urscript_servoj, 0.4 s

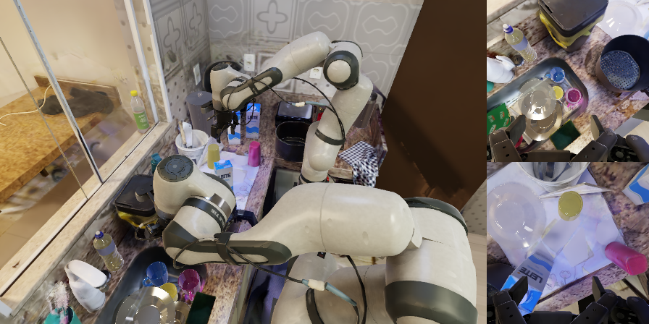R joints 5 -17 -15 -142 -6 124 23, 425 -385 241, -2 -2 -100, -49 -87 3, 89. L joints -14 -41 4 -154 -5 131 29, 399 211 334, 28 -18 -94, -60 -80 -3, 89. Camera 72 623 1031, 19 -72 -66, -97 -26 0
servoj([0.0841, -0.2917, -0.2596, -2.4756, -0.1085, 2.1673, 0.4014]) # right
rq_move(0) # right
servoj([-0.2498, -0.7159, 0.0673, -2.6851, -0.0948, 2.2796, 0.5035]) # left
rq_move(0) # left

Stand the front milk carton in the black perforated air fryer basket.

servoj([0.1154, -0.3387, -0.1574, -2.5669, -0.0596, 2.2283, 0.7085]) # right
servoj([-0.3361, -0.5777, 0.0772, -2.5920, -0.1262, 2.2798, 0.6113]) # left
